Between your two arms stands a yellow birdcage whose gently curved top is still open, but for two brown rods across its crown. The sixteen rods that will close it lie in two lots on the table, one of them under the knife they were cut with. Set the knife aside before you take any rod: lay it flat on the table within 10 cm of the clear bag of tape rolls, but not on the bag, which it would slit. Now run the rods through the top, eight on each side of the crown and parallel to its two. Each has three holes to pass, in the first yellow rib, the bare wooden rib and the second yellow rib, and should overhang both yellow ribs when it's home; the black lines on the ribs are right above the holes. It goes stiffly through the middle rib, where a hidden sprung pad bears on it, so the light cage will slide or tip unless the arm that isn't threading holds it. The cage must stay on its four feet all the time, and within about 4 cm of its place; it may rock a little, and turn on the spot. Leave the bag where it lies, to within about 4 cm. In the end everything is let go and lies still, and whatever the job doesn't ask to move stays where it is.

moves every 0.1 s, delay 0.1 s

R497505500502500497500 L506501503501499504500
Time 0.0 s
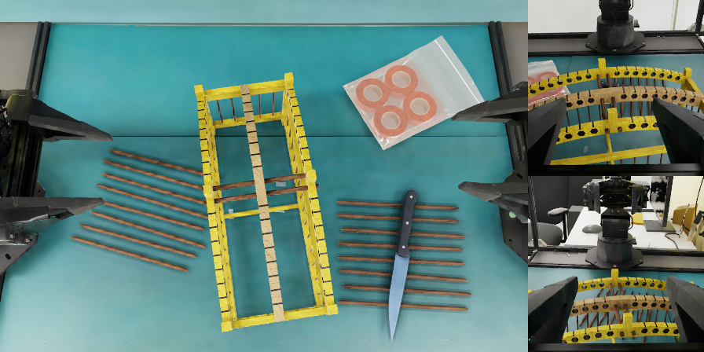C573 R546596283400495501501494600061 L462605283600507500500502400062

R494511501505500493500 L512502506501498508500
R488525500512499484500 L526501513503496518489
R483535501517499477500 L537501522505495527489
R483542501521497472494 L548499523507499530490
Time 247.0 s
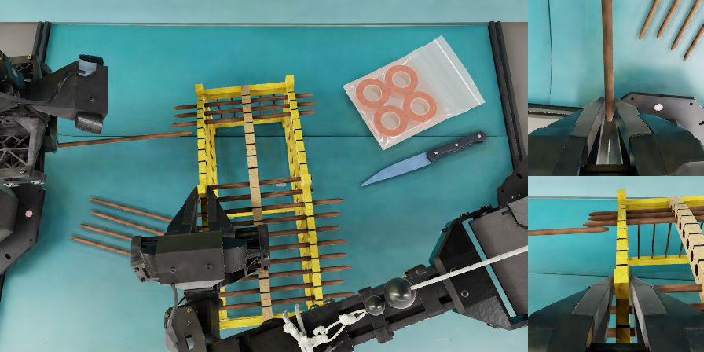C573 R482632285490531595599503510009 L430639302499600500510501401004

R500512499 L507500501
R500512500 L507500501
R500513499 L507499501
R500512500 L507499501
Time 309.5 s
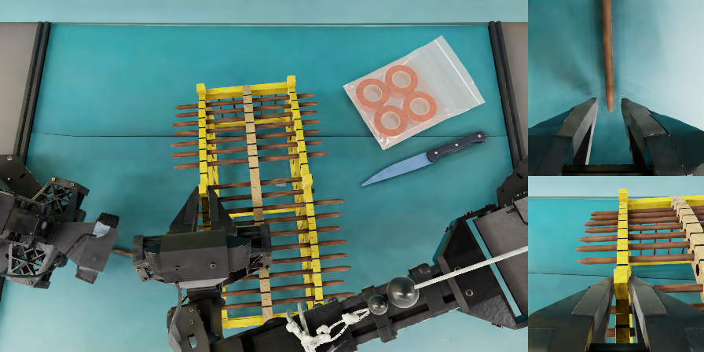C573 R482632285489531594599504510009 L426675276503600501472501404017

R500514500499500497491
R501514500499500496491 L501504500
R501514500499500497491 L502508499500500502500
R501514500500500497491 L502507499
R501514500499500496491 L503505499500500502500
R501513500499500497491 L504502499
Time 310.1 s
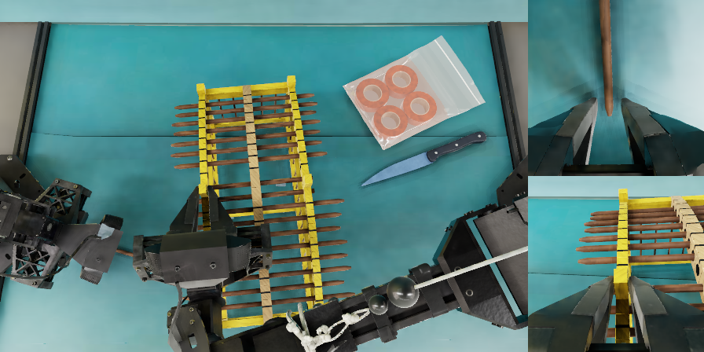C573 R482632285489531594599504510009 L425677276500600501472501404017

R501513500499500497491 L504501499
R501514500499500496491 L505500499500500499496
R501514500499500496491 L505499499
R501513500499500497491 L504499499
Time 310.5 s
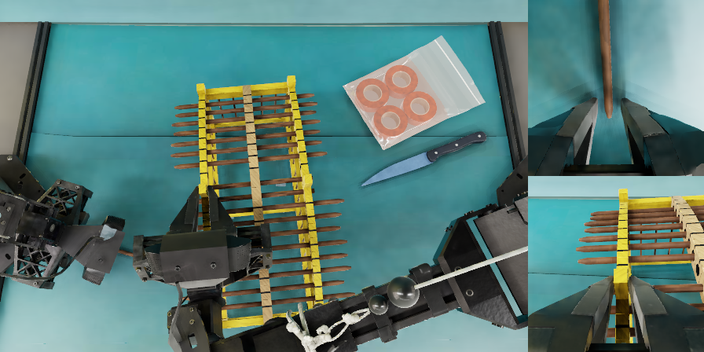C573 R482632285489531594599504511009 L425678276499600501471501404015

R501513500499500497491 L505499499
R501514500500500496491 L504500499
R501514499499500496491 L505499499
R501513500499500497491 L504500499500500499487
R501513500499500497491 L504500499500500499487
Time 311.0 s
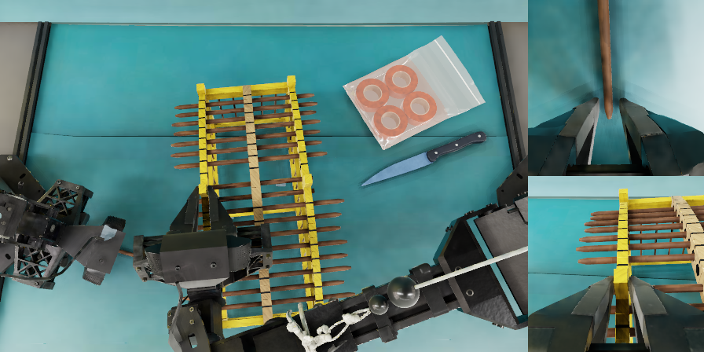C573 R482632285489531594599504511009 L425678276499600501471501404009

R501513500499500497491 L503499500
R501514499499500496491 L503499500
R501514500499501496491 L503500500
R501513500499500496491 L503499500
R501514500499500496491 L503499500
R501514500499500496491 L503490501
R501513500500501496491 L503481502
R501513500499500497491 L503462505499497499497
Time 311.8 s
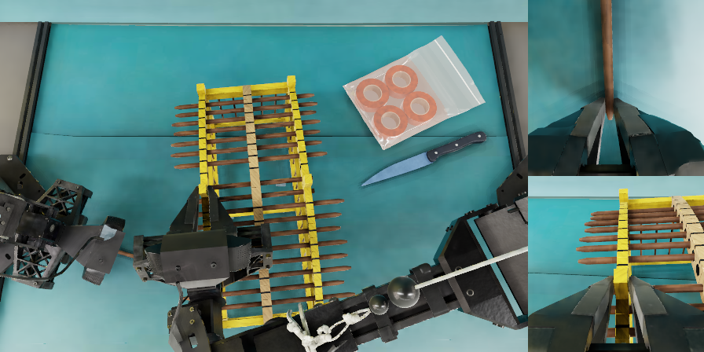C573 R482632285488531594599504511009 L425677276498600502471501404004

R501514500499500497491 L504448508498494498497
R501514500499500496491 L503433513495485498497
R501514499499501496491 L501426517493478499497
R502514500499501496491 L502429517493476499497
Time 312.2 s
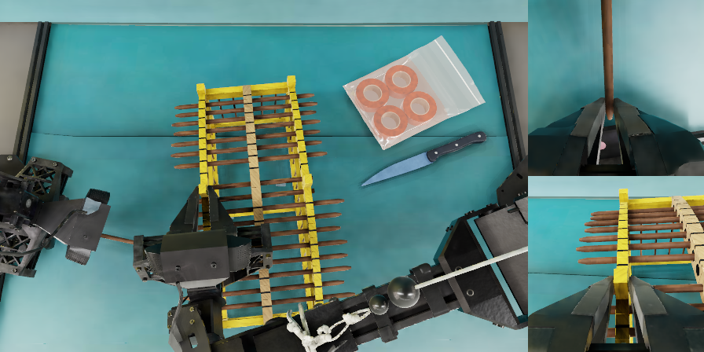C573 R482632285488531594599504511009 L424659279498600498483498402004

R501514499499500496491 L501435515493477499497
R501514499499500496491 L510453511495485499497
R501515500500501496491 L518467509497491499497
R501514500499500497491 L522480506499496499497
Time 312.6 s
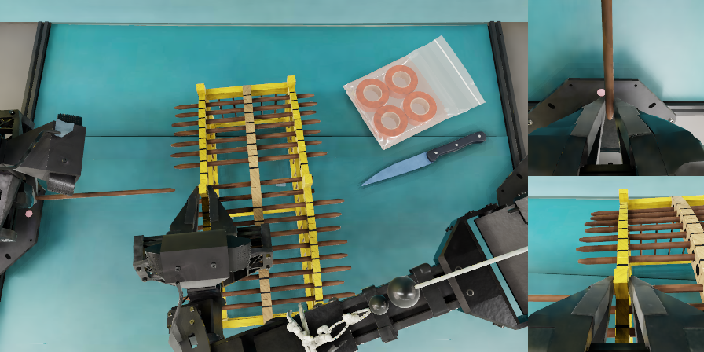C573 R482632285488531594599504511009 L425641285499600492507492401004

R501513500499500497491 L521487504
R501513500499500496491 L516491503
R501514499499501496491 L510494502
R501513500499501497491 L506494501
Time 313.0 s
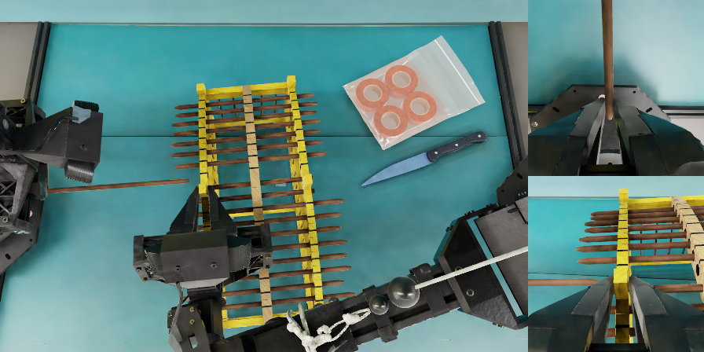C573 R482632285488531594599504511009 L430638286498600491508491401004

R501514499499500497491 L505494501
R501514500499500496491 L505494501
R501514500499500496491 L505495500
R502514500499501497491 L504496500
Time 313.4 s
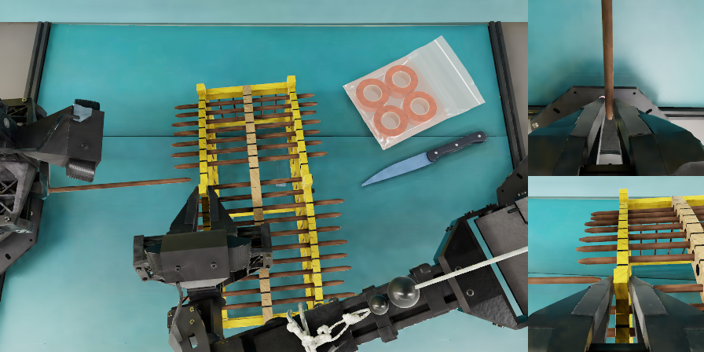C573 R482632285488531594599504511009 L430637286498600491508491401004

R502514499499501496491 L502497500
R502514501500501496491
R501514500499500497491
R501514500499500496491
